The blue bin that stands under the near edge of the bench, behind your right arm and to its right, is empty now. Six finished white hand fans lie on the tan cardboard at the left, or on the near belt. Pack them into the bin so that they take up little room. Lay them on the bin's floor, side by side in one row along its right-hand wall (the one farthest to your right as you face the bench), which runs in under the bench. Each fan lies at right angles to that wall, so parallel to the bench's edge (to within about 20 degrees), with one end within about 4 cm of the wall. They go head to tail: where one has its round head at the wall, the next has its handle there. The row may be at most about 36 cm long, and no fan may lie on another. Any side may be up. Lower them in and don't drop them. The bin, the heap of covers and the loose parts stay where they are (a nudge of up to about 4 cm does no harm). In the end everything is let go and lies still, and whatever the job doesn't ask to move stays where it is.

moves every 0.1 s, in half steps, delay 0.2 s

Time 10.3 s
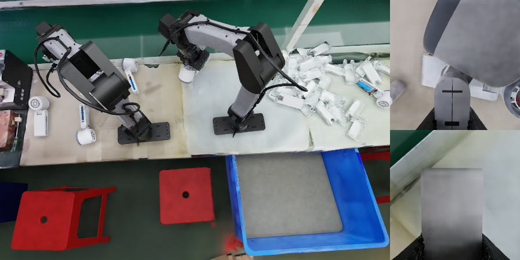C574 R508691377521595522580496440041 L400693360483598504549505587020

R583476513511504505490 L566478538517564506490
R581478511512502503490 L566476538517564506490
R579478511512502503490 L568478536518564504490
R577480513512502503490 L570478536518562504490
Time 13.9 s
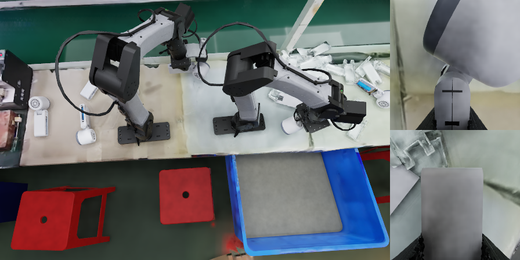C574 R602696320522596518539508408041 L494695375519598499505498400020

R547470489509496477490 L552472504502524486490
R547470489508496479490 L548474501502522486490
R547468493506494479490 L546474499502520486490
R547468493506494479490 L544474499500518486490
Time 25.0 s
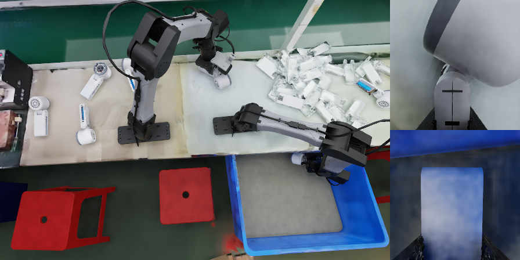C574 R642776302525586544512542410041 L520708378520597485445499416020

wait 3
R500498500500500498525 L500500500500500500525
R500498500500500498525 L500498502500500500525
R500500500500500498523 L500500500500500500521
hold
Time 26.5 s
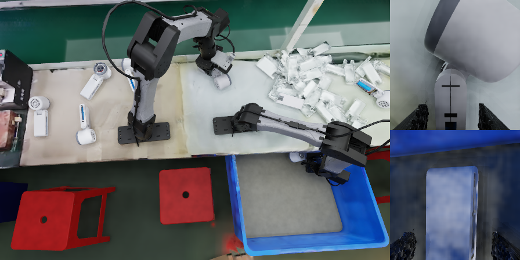C574 R641777302524587544511543410065 L520705378520597485445498416043

R506382430495496493500 L463402508502494498500
R506380432493496493500 L454410511502490496500
R497392439492494497500 L447428506500488498500
R491420459494494501500 L457448503500490498500
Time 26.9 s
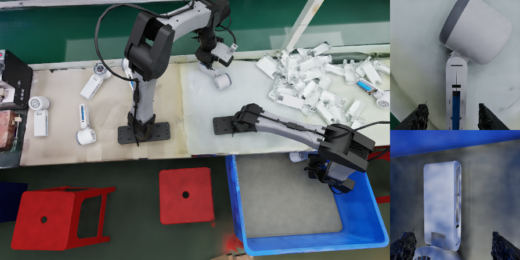C574 R641764292526586543510542410065 L518694380520597486447499415043

R485420458492494501500 L457456503502490498500
R485412450486494500500 L455458507504488496500
R487396440482494498500 L446458512504484496500
R488406444482494496500 L451466509504486496500
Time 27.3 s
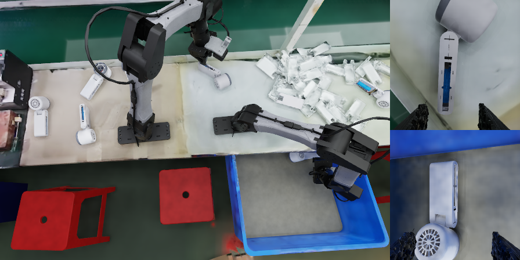C574 R639756288525587543511542410065 L512690381520597485452497412043

R479410453482494498500 L447476504502486498500
R466412462482492500500 L446486500500484498500
R458406465482492502500 L438490499500482498500
R465414468482494502500 L446490500500484498500
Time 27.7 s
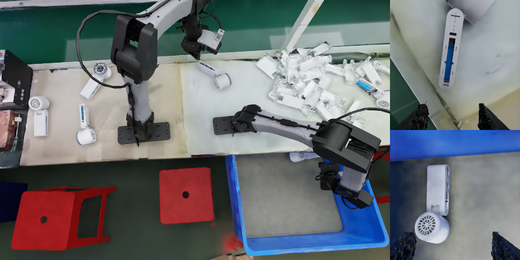C574 R638744281527589537513535407065 L505687384522597489459498409043

R465412468482492500500 L449488502502484498500
R459412473482492502500 L449488502502484498500
R450406476480490502500 L441490501502482498500
R458416477482492502500 L450490500502484498500
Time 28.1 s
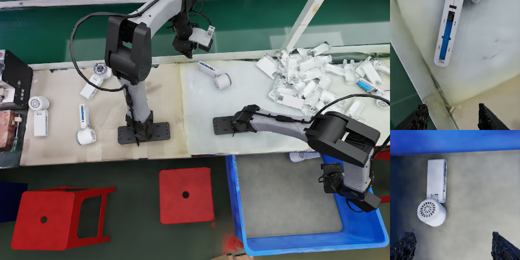C574 R635732277527591532516528405065 L497686385522597490467497405043

R457414485482490500500 L450490500504486498500
R452416497482488502500 L447492502504484498500
R443410506482488502500 L439492503504482498500
R454420501484490502500 L449492504504486496500
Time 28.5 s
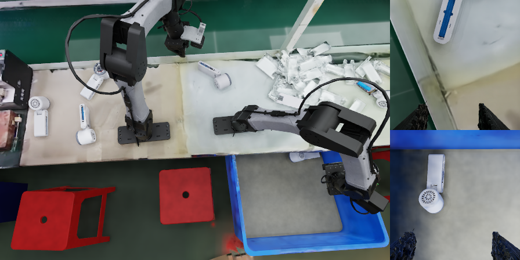C574 R630721275528592527520522404065 L490686386523597491476497403043

R454424515484488500500 L453492505504486496500
R450432531486484502500 L451492503504486498500
R442432548486482502500 L445492504504484498500
R456438537486484500500 L453490503506486499500
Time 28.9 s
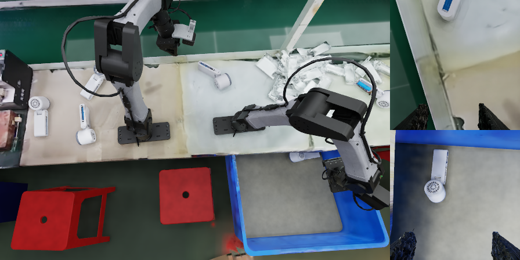C574 R625711278528593523524516404065 L482686388524597493485496401043

R464446550488482501500 L441492503506482499500
R463456560490480501500 L429492506506478499500
R457458576490478503500 L412494512506472499500
R459458580490478501500 L406494516506470499500
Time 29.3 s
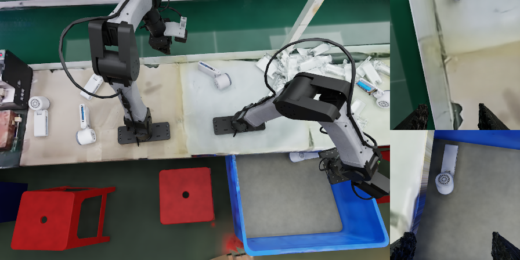C574 R620703285527594521532512406065 L474686390524597495495497400043

R463460580490480501500 L408494514506472499500
R463468580492480501500 L412494514506474499500
R463472580494482503500 L412494514504472498500
R463474580494484503500 L411494518504472498500
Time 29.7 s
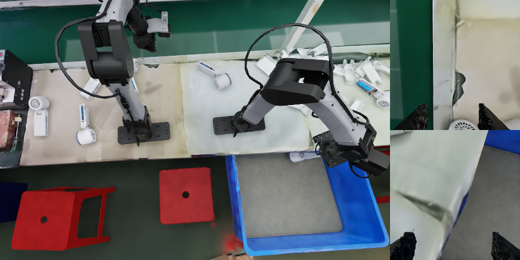C574 R616698299525594522544509411065 L458686393525597500513497401043

R465472579494488501500 L411494520504472500500
R463474578494488501500 L410498514504470500500
R463474576494490501500 L411500506502470500500
R463476576494490503500 L407500502502468500500
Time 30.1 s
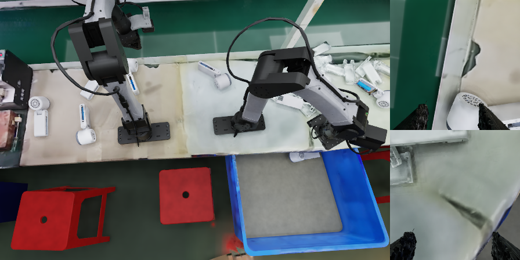C574 R612695314523594525554509417065 L444686395524597506529498404043

R461478574494492503500 L406498497502466500500
R460478574494492503500 L407498490502466500500
R460480570494492501500 L409498486502464500500
R456480568494492501500 L412498478502464500500
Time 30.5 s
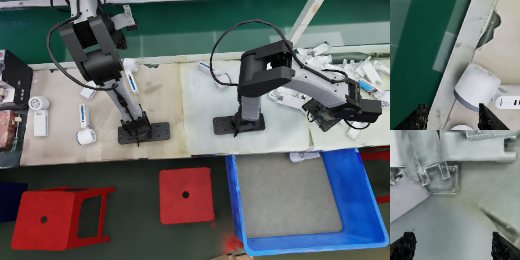C574 R608692328520594527563508423065 L430686394523597510545499411043

R454482565494494499500 L413500470500464500500
R452484565494494499500 L413500466502462500500
R451484563494494499500 L416500458502462500500
R451486559494494499500 L421500453502464500500
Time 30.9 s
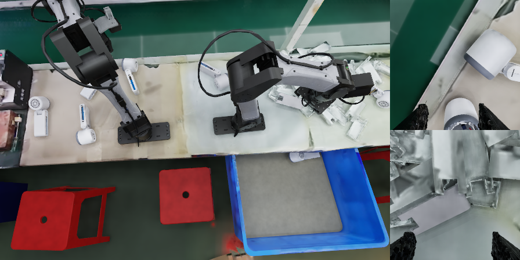C574 R601689342517594528571508430065 L416686389520597514560499420043

R449488557494494497500 L425502449502464500500
R446490552492496497500 L430502442502466500500
R444490550494496495500 L435502436502466500500
R446490548494496495500 L437502435502466500500
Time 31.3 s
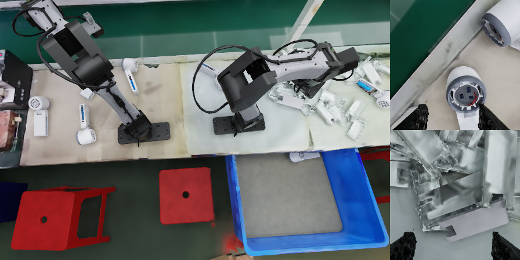C574 R593688355513595530579509439065 L403686382518597517574498433043

R443492544495496493500 L439498433502468502500
R441492542495496493500 L439496433504468502500
R441494538495498493500 L441496433504468502500
R442492534497498492500 L439496431504468502500
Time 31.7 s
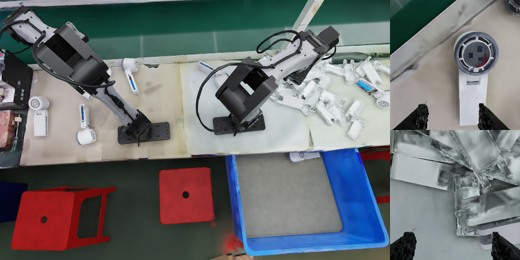C574 R581687366508595530585509448065 L392687371515597519585497447043

R440494530497498492500 L439496433504468502500
R439492527499498490500 L439496435504470504500
R437492523501498490500 L437496437504470504500
R435492519501498490500 L432496438504470504500
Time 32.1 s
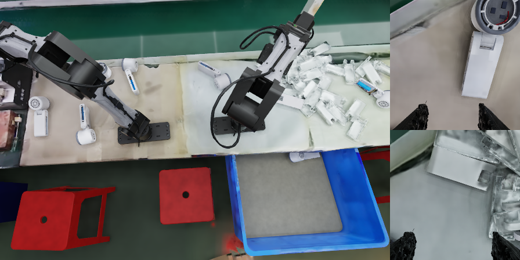C574 R568687373505596529590508457065 L383687360512597522593497463043

R436492517501498490500 L426498439502468504500
R436490513503498488500 L427500437502468502500
R437490509503498488500 L429500436502468500500
R437490507503498488500 L433500434502466500500
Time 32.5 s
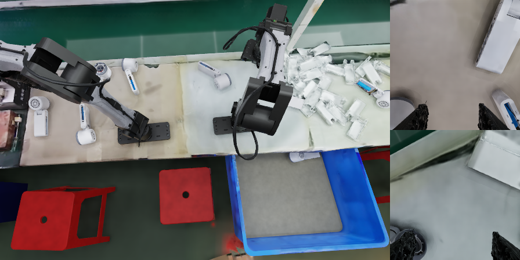C574 R554688377502596528594507466065 L372686350507597524597499478043

R437488503505500491500 L435500432500466500500
R436488499505500491500 L439500433500466498500
R436488499505500491500 L439500433500466498500
R436488501505498491500 L443500435500466498500
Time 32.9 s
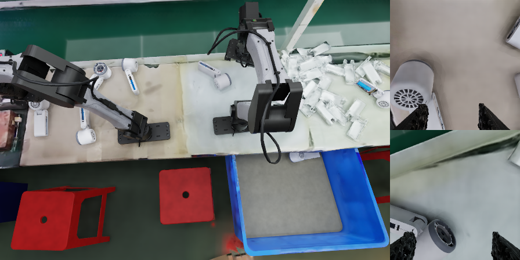C574 R539688377500596528597506476065 L361686340502597525600500494043

R435486503507500491500 L447500438500468498500
R435482507509500491500 L448500440500470498500
R432476511513498491500 L466502458500478496500
R430474512513498493500 L487504474500484496500
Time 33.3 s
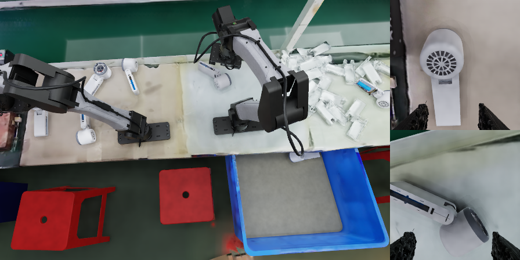C574 R525689374499597525599505486065 L351686330497597525600501509043

R430474514513498493500 L501502488500492496500
R428474516513498495500 L503500492500494498500
R426476516515498496500 L501500494
R424478516515496496500 L501500494
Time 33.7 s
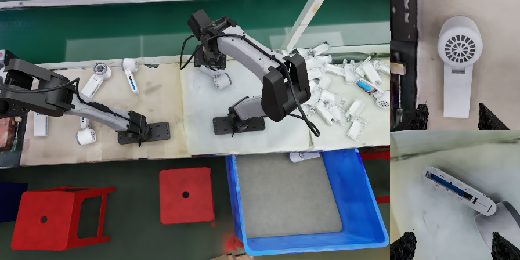C574 R511689373498597525600503494065 L349687328497597525599500513043

R420476515514494498500 L501500494
R417476519514494498500 L501500494
R417476519516494500500 L501500494
R415476519516492500500 L500500496
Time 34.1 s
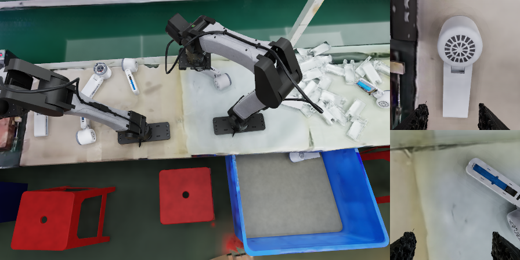C574 R498689371498597524600502503065 L349687328497597525599499515043

R414476516516492500500
R411476518516492500500
R411478518516490500500
R412478516514490500500
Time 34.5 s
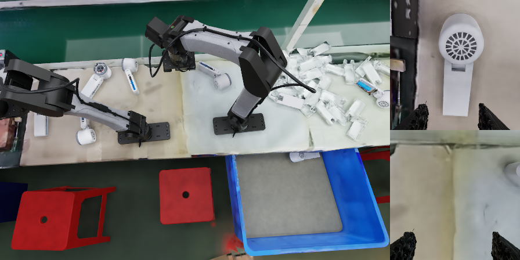C574 R483688370496597524599501511065 L349687327497597525599499515043

R412478516514490500500
R410478514514490500500
R414480512514488498500
R418482511512488497500
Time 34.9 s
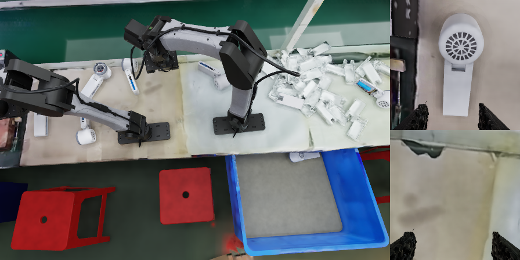C574 R468688369492597525598503520065 L349687327497597525599499515043

R418484509513488495500
R425484508513486495500
R433486509513488495500
R451486509511490493500
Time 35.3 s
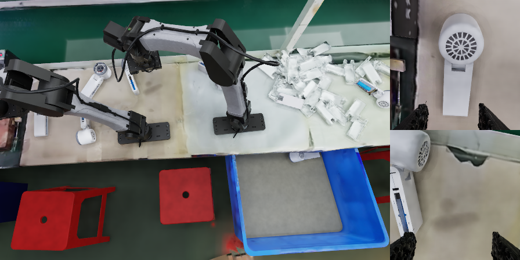C574 R452687369489596525596504527065 L349687327497597525599499515043

R460486512511490493500
R469486511511490493500
R475488509511490493500
R477488509511492493500
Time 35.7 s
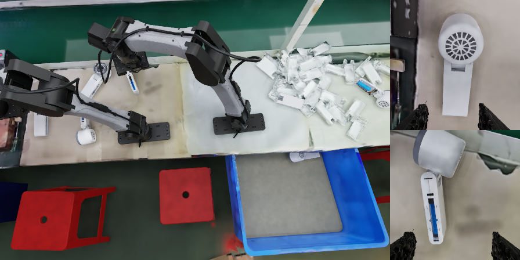C574 R444687368488596524595504532065 L349687327497597525599499515043

R481488510511494493500
R483488510513494495500
R487490511513494495500
R487490511513494495500
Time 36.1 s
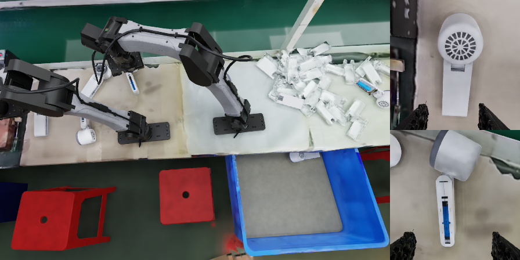C574 R440687368488596524594503534065 L349687327497597525599499515043

R482488514513494495500
R488490515511496495500
R494490513511496495500
R502490514511498495500
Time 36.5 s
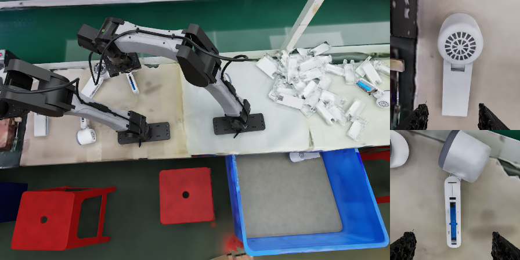C574 R437687367487596524593503536065 L350687327497597525599499515043

R502490514511498495500
R500488514513498495500
R500488514513498495500
R501490512510498497500
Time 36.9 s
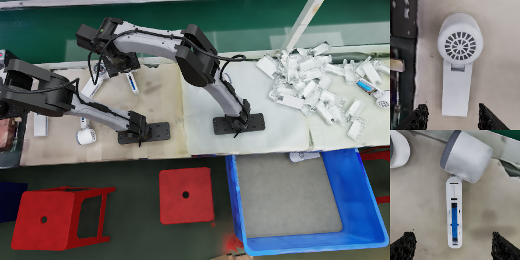C574 R437687367488596524593502537065 L350687327497597525599499515043

R501496508506498497500
R501500506
hold
hold
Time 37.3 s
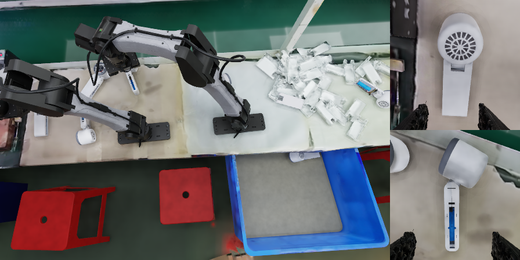C574 R437686369489595528593499538065 L350687327497597525599499515043

hold
hold
R494528503500498502488
R489556509500498502488
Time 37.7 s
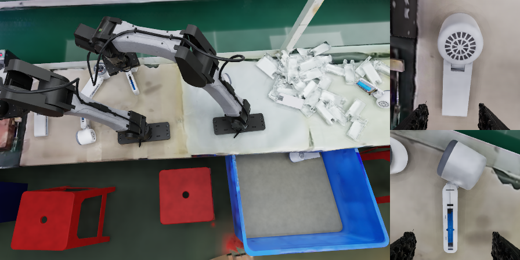C574 R438686369490595528593499538065 L350687327497597525599499515043

R489582511500498500493
R487592513
R484582516
R484564516501500506500
